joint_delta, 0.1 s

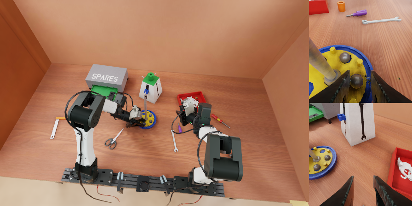R joints -2 86 31 17 -36 -22, 361 -163 118, 67 56 -49, 63 -78 -3, 27. L joints -13 119 55 -13 60 73, 310 36 32, -6 -88 -48, -100 5 2, 28. Camera -132 -47 920, 55 3 -83, 9 -100 2

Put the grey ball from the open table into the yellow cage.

R401348417400552507506 L500437528446497503499
